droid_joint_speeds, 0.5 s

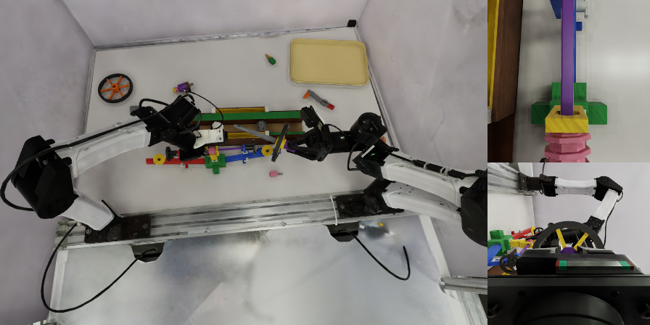R joints 35 54 13 41 -56 90, 134 -138 233, -1 100 0, 0 0 100, 21. L joints -49 93 63 -40 17 39, 200 104 105, 0 -42 -91, -100 1 0, 18. Camera -145 5 885, 36 -2 -93, -9 -100 -2

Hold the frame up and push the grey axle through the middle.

[0.00, 0.01, 0.00, 0.01, -0.01, 0.00, 1.00, 0.04, -0.11, 0.25, -0.36, -0.04, -0.06, 1.00]
